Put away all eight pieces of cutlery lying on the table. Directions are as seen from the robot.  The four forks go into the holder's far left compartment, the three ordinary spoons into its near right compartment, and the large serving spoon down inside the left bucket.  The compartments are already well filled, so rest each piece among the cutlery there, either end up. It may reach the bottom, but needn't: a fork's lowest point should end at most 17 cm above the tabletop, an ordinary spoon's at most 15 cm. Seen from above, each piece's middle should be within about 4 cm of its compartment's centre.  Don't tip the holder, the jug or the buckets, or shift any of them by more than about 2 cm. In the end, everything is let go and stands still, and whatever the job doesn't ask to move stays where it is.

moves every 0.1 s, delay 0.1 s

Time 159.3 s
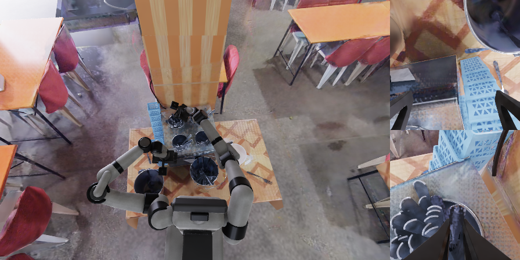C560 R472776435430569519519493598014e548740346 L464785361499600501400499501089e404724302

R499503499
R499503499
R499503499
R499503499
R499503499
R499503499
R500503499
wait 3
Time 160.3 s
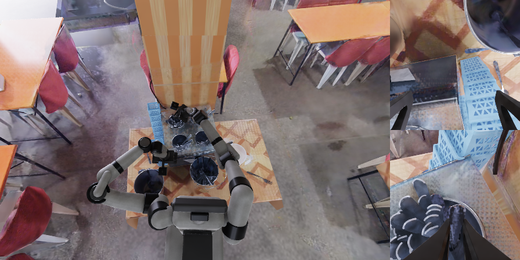C560 R472777435430569519520494598014e548741346 L464785361499600501400499501089e404724302

hold
R499500500500499500514
hold
hold
R501500500500500499491
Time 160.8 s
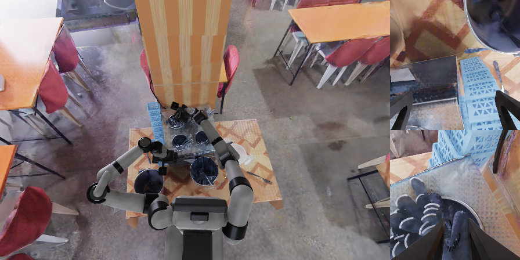C560 R473777435430569519519493598025e548741346 L464785361499600501400499501089e404724302

hold
R501502500
R501501500500500500507
R501500500500500500507
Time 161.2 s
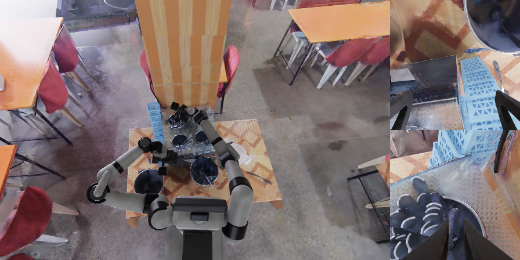C560 R473778435430569518519493598017e548741346 L464785361499600501400499501089e404724302

R500499500500500500505
hold
hold
R502494499
R504488499
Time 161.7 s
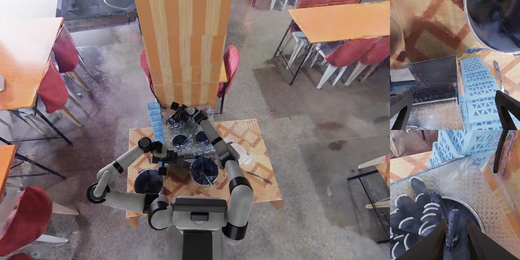C560 R473777435430569519519493598022e549740346 L464785361499600501400499501089e404724302

R505484499
R507485499
R507484499500499499500
R506484499
